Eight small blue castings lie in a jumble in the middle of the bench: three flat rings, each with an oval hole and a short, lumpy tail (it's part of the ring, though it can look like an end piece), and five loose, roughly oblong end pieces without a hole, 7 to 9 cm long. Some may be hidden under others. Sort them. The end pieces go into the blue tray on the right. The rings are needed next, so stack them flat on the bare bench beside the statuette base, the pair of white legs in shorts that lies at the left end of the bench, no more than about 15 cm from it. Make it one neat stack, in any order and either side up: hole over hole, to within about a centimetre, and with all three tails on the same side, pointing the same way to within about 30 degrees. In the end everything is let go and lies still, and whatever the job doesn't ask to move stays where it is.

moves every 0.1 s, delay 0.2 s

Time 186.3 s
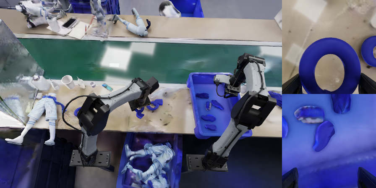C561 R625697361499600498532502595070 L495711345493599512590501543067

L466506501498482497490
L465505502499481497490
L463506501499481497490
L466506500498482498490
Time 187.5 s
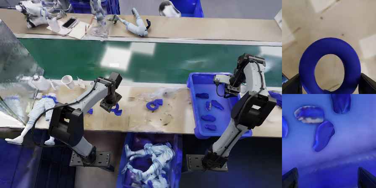C561 R625697361499600498532502595070 L457710345497600508551495586067

L466507498497483498490
L465506498497483498490
L463506499496482498490
L466507498496484498490
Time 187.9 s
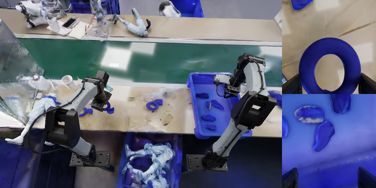C561 R625697361499600498532502595070 L445710346498600507534494594067

L465507499496483498490
L464507498496483498490
L467507498496484498490
L466510499495484498490
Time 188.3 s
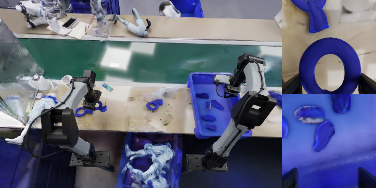C561 R625697361499600498532502595070 L432710346499600506515494599067

L464512500495483498490
L467513501495484498490
L469519503495484497490
L472522506496484498490
